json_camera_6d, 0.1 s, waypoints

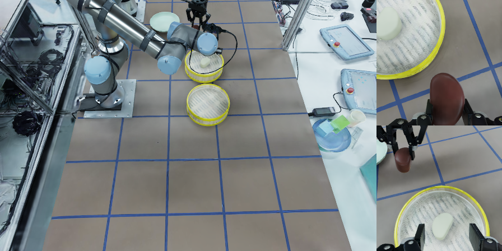R 96 -380 1141, 8 -25 97, 97 22 -2, 58. L 43 -556 1295, -15 65 75, -95 -31 7, 36. Camera 1009, -1 -48 -87
{"right": {"position": [0.096, -0.380, 1.141], "rotation": [0.211, -0.943, -0.258, 0.974, 0.225, -0.025], "gripper": 0.058}, "left": {"position": [0.043, -0.556, 1.295], "rotation": [-0.277, 0.697, -0.661, -0.949, -0.308, 0.073], "gripper": 0.036}}

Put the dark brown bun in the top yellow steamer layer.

{"right": {"position": [0.095, -0.434, 1.175], "rotation": [0.047, -0.942, -0.333, 0.999, 0.050, 0.000], "gripper": 0.058}, "left": {"position": [0.086, -0.504, 1.255], "rotation": [-0.018, 0.670, -0.742, -1.000, -0.019, 0.008], "gripper": 0.036}}
